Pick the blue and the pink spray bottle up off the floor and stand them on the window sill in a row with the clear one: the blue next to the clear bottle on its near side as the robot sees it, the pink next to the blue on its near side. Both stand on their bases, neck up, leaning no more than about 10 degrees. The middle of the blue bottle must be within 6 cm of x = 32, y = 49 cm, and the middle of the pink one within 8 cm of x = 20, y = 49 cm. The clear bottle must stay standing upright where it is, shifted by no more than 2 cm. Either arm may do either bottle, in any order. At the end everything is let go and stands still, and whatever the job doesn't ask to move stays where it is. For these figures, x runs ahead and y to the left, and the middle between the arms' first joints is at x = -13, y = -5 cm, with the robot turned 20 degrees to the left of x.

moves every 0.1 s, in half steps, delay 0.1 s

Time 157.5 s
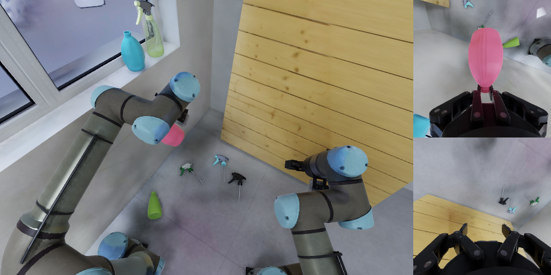C550 R594674355508589545402499519088 L446638385447577536472524407023

L462364541510518531490
L460362542510518531490
L458362546511518533490
L458364546510518531490
L456368547510516534490
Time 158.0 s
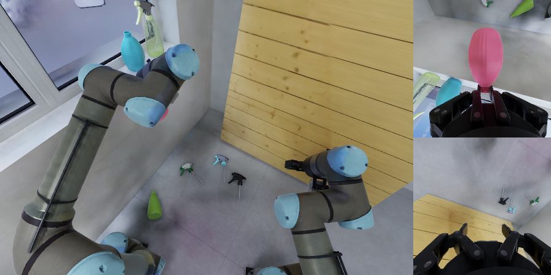C550 R594674355508589545402499519088 L437606395437559550453523415023

L454370548511516536490
L454386548509514537490
L453402546510512534490
L455436545508510531490
L456456542506508529490
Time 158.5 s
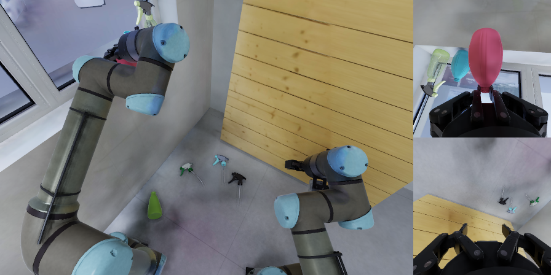C550 R594674355508589545402499519088 L427579406430536562438514423023

L453484542506508529490
L451496543506506529490
L451520543507506526490
L455528538505504523490
L467532526505502516490
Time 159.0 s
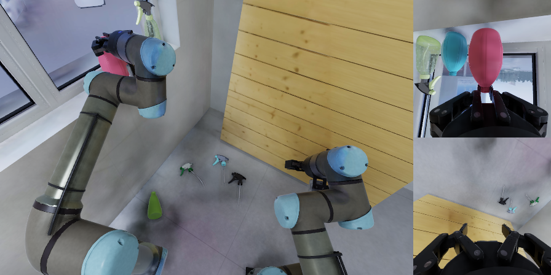C550 R594674355508589545402499519088 L416577415428516568432504427023

L476524515504502510490
L490514506
L495506503
hold
hold
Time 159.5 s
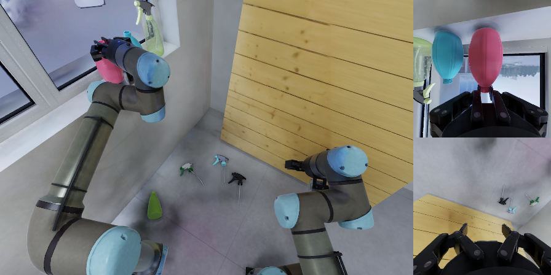C550 R594674355508589545402499519088 L412581418428510569431502428023

L500502500
L500504500
L500506500
L500506500
hold
L499504498
L499506498
L500506500
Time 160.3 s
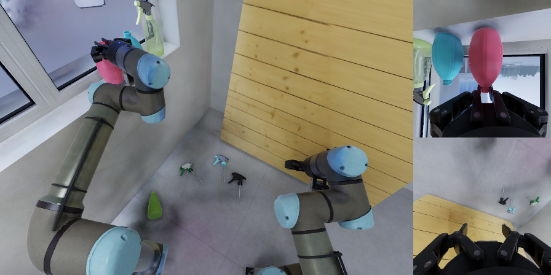C550 R594674355508589545402499519088 L412582418428510569431502428023

L500506500
L500506500
L500506500
L500506500
L500506500
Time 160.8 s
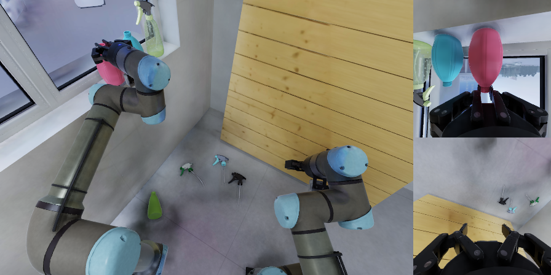C550 R594674355508589545402499519088 L412583418428510569431502428023

L500506500
L500504500
L500506500
L500506500
L500500500
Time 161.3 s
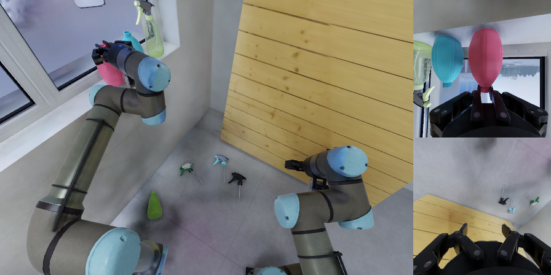C550 R594674355508589545402499519088 L412584418428510569431502428023

L500500500
L500498500
hold
hold
hold
L500500500502500499522
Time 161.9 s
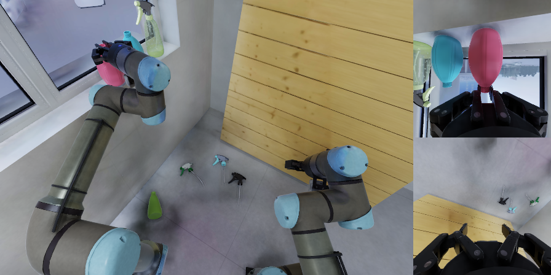C550 R594674355508589545402499519088 L412584418428510569431502428023

L502500499502500499522
L502500499502500499522
L502500499500500500517
L510502489500502500505
L522502479
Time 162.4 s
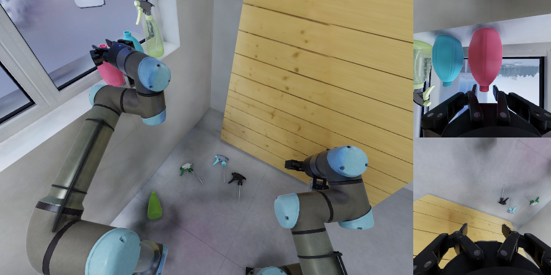C550 R594674355508589545402499519088 L412584418428510569431503428045

L538500452500512500510
L547500435499520498510
L550500419500528500521
L550500419500530500512
L543500426501526502521
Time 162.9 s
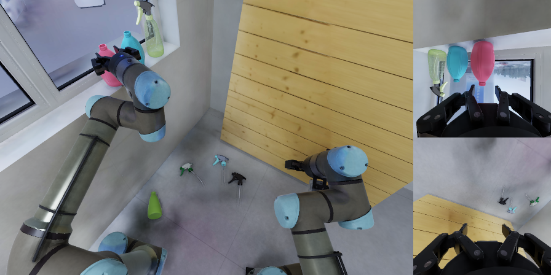C550 R594674355508589545402499519088 L421584405438510578422503438061

L537500434500522500511
L524502456500512500520
L517500468500508500511
L508502486500502500510
L503500493
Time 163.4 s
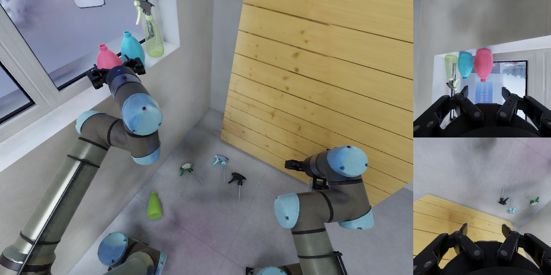C550 R594674355508589545402499519088 L428584393449510585414502448087

hold
hold
hold
hold
hold
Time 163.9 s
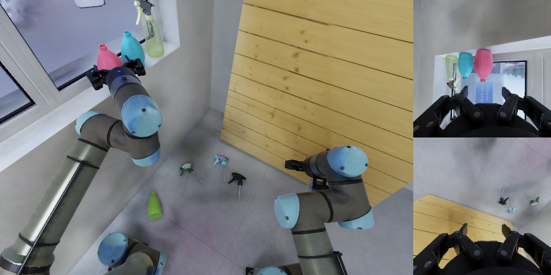C550 R594674355508589545402499519088 L428584393449510585414502448087

hold
hold
hold
hold
hold
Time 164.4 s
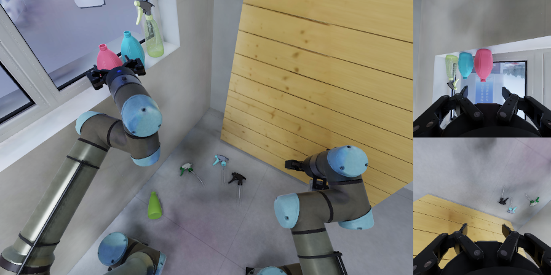C550 R594674355508589545402499519088 L428584393449510585414502448087

hold
hold
hold
hold
hold
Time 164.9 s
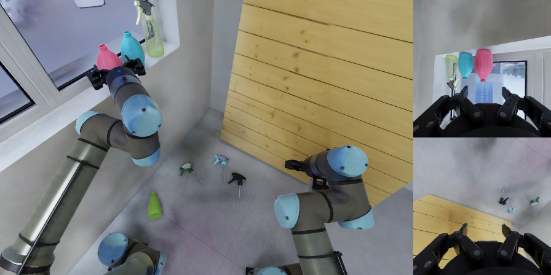C550 R594674355508589545402499519088 L428584393449510585414502448087

done
